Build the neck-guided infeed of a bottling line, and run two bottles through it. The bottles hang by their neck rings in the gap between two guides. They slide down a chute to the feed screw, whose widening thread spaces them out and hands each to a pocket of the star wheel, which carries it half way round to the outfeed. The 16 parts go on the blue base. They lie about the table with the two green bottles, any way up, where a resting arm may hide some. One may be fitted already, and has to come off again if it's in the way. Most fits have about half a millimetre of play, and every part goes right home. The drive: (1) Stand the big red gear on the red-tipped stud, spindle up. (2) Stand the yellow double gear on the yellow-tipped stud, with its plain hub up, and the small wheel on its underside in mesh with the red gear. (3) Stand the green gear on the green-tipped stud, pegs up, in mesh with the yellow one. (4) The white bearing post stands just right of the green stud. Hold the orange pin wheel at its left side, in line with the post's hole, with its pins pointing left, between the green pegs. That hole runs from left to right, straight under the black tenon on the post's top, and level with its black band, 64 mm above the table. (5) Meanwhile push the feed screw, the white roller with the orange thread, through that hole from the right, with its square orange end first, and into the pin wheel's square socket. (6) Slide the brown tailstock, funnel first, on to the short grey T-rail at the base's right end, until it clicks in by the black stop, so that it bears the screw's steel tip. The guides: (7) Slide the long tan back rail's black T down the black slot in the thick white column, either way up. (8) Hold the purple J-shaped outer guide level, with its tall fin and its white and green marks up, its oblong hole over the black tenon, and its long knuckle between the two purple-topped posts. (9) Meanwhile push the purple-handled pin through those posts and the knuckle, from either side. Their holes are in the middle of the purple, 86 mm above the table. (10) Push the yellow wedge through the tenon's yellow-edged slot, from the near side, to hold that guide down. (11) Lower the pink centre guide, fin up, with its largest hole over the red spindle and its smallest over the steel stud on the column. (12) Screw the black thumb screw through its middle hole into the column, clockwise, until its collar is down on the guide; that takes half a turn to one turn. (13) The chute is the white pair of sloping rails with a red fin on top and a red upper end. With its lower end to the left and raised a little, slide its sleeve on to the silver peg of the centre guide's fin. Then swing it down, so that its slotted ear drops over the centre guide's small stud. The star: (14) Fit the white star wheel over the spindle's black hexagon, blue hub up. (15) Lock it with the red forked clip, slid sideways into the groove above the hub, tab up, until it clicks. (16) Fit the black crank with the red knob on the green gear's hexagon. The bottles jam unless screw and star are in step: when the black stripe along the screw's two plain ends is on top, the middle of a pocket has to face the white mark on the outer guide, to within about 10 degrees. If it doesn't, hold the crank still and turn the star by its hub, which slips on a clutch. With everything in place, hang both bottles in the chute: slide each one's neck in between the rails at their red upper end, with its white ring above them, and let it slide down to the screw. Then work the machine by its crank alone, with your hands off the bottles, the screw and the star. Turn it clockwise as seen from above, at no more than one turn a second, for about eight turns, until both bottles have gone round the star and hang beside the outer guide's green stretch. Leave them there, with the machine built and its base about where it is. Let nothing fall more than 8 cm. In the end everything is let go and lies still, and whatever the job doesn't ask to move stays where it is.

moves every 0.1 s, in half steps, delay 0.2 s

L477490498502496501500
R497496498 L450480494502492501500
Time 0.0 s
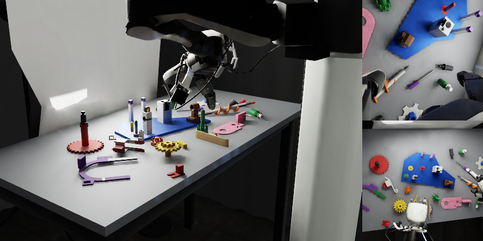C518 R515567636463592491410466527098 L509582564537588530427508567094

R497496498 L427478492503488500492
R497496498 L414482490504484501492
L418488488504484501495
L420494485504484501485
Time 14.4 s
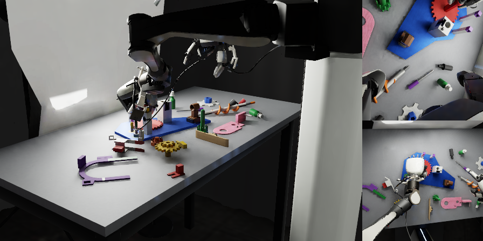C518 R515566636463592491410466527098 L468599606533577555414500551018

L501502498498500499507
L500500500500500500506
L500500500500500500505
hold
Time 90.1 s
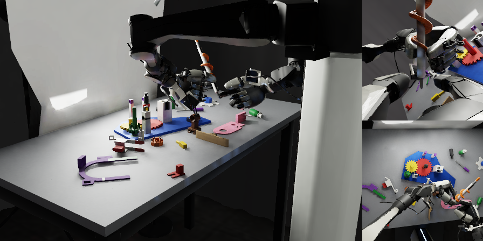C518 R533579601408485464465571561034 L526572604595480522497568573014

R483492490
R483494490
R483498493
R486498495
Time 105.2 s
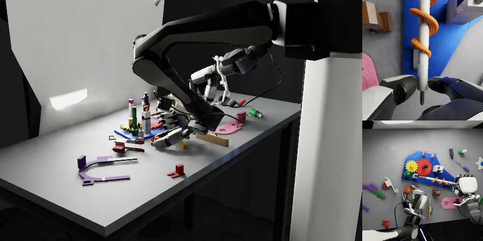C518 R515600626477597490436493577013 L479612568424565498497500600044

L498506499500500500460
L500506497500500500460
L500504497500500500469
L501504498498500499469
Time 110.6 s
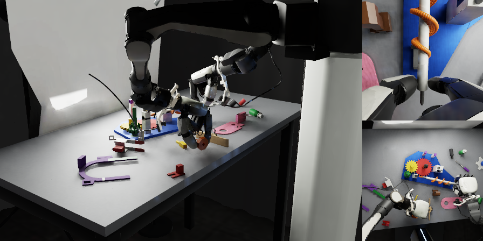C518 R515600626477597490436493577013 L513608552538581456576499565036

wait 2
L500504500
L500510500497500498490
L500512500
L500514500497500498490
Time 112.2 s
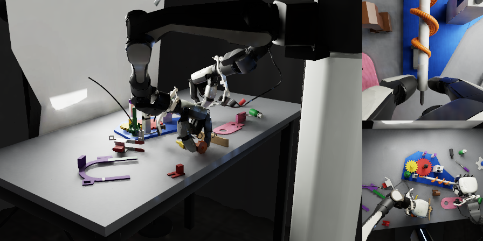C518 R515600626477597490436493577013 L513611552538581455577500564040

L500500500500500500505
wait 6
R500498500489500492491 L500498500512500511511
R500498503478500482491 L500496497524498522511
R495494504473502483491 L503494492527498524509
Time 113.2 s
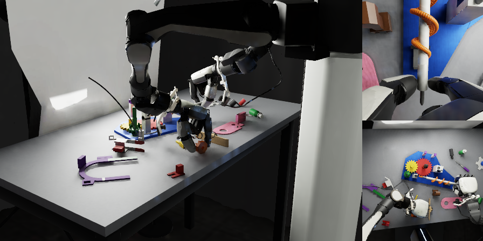C518 R515600626479597489436495577013 L513611552537582456577500564044

R489488512474504484491 L501494491525498523507
R490492507474502484491 L501494491525498523505
R487494498473502486491 L503494492525498523505
R487494498475500487491 L504496491524498525500
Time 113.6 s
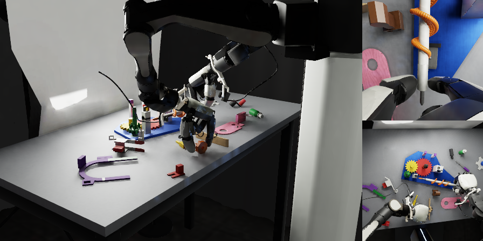C518 R517601625496595470437521575013 L513611552520595477577499564050

R488494499478502487491 L504496491524498525500
R486494500486502495491 L505496489522498521500
R486494500 L506496487519496518500
R492496497 L505498489517496517500
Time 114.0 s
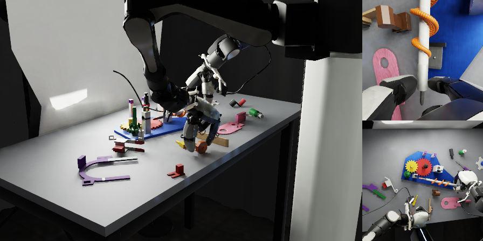C518 R516601626505591458441536572013 L513610552505600495578499563050

R497498498 L505500489517496514500
R497498498 L505500489515496513500
R498498496 L505502489514496512500
L509500491515498510500
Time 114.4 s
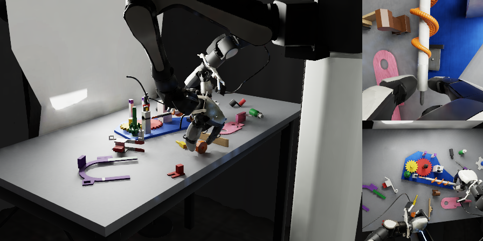C518 R515601626504590457440537571013 L513609552491599512578500563050

L513500492513498509500
L512502494506496502500
L512502494
L504500498
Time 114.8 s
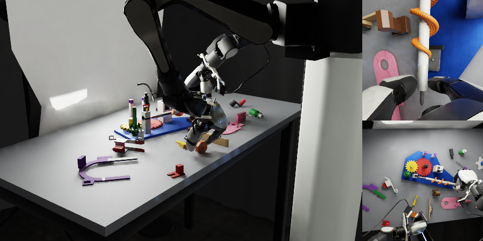C518 R515601626504590457440537571013 L513609551481595523577500563050

L503500500
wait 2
L498506499499500502496
L496510499
L496512499
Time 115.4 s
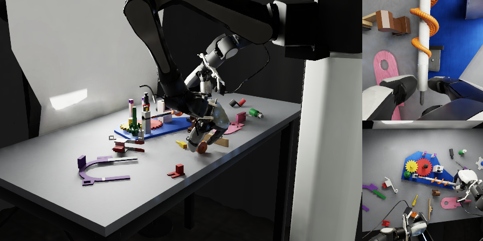C518 R515601626504590457440537571013 L514609551482596522576499564050

L496510499
L497508500
L499506502
L499506502
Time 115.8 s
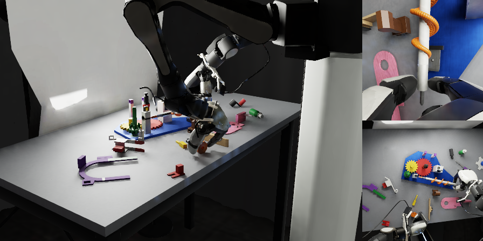C518 R515601626504590457440537571013 L514611551482596522577500564050

L499504502500500500460
L500502500500500500460
L499500502500500500464
L497502500500500500468
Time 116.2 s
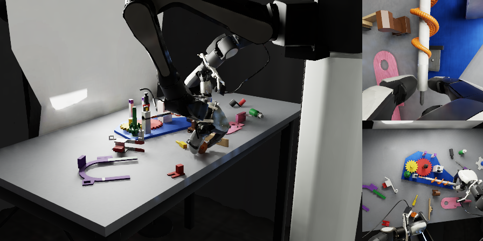C518 R515601626504590457440537571013 L514612551482596522577500564038

L499500502502500501468
L500500500500500500468
hold
hold
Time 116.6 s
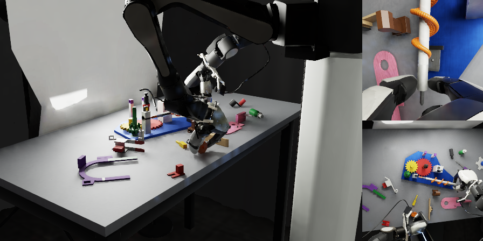C518 R515601626504590457440537571013 L514612551481596522577500564036

hold
hold
R502502504511500508492 L499476502
R508504506524502517492 L499452502
R514506500529498518492 L489432509500496507490
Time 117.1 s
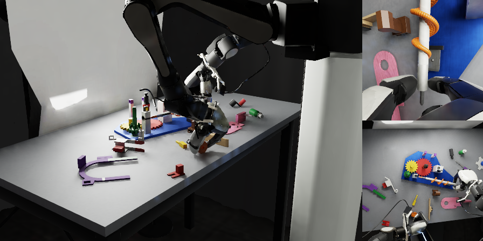C518 R514601626502591458440535572013 L514611551482596521576500564036

R520510497527498514492 L481424513498492513490
R514508500519498508492 L485444511499492512490
R512508496517498507492 L469460522499486512490
R507506497519498511492 L454472531495478511490
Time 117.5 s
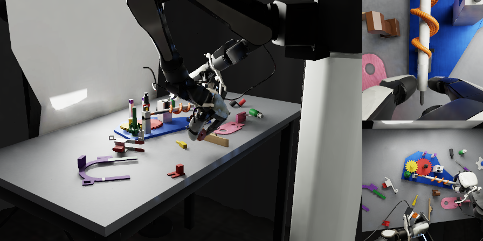C518 R514600626488596473437514576013 L512600552478596519574504567036

R506506495519498511492 L447472536496478512490
R507508493521498512492 L445472540496474512490
R506508492524498517492 L443470543496468512490
R507508493517498510492 L462478532499480509490
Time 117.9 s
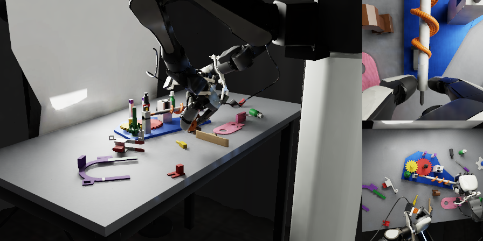C518 R514600627478597487436495577013 L503594558469595510561512578036

R509512491516498509492 L468482529498478506490
R505506493521500515492 L457480533497468505490
R504506498524500517492 L449472540498460503490
R505510493523500516492 L449472540498462506490
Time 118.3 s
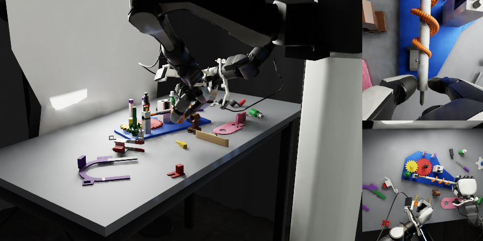C518 R514600627469595499437480575013 L496591563464593502547516587036

R505512493513500509492 L455474536501462506490
R505512493 L459478534503462502490
R502506497 L457478533505462503490
L457478533505462503490
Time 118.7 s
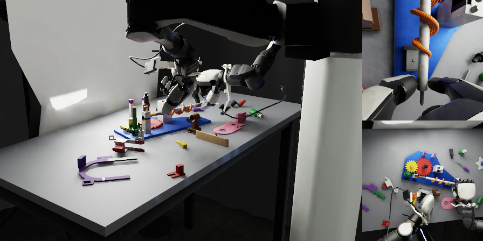C518 R514600626460591509439466571013 L487586570465593491521517596036

L460478533507462505490
L462478532509462501490
L462478529510464503490
L462480529510464503490
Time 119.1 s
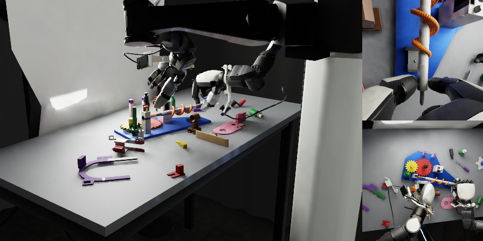C518 R514601626460591509439466572013 L479582575468593485493514599036

L462480529512464504490
L462480529513462502490
L462480529515464503490
L463480528515466503490
